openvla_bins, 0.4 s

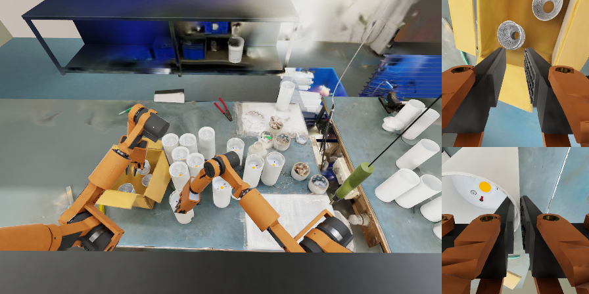R -163 238 807, -43 55 72, -1 79 -61, 5. L -344 94 809, -36 58 73, 93 23 28, 18. Base. Camera 943, 0 -61 -79

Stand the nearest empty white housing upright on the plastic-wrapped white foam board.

132 128 123 126 130 127 0 128 128 128 128 128 128 69 128 128 128
